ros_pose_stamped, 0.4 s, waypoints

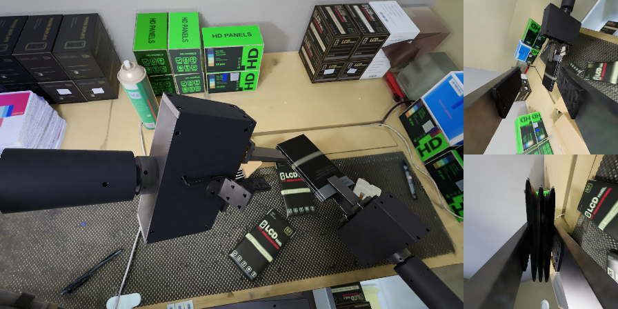R 491 -160 165, 88 44 -18, -22 4 -98, 19. L 457 23 342, 22 -84 -50, -52 33 -79, 43. Camera 334 91 630, 46 -6 -89, -5 -100 4
right_pose: {position: {x: 0.4911, y: -0.1603, z: 0.1653}, orientation: {x: -0.623, y: 0.447, z: -0.301, w: 0.566}}
right_gripper: {position: 0.0195}
left_pose: {position: {x: 0.4567, y: 0.0232, z: 0.3418}, orientation: {x: 0.295, y: -0.813, z: 0.499, w: 0.044}}
left_gripper: {position: 0.0426}

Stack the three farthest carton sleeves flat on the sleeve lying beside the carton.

right_pose: {position: {x: 0.4813, y: -0.1665, z: 0.1458}, orientation: {x: -0.643, y: 0.420, z: -0.348, w: 0.538}}
right_gripper: {position: 0.0000}
left_pose: {position: {x: 0.4571, y: 0.0226, z: 0.3394}, orientation: {x: 0.295, y: -0.814, z: 0.498, w: 0.045}}
left_gripper: {position: 0.0415}
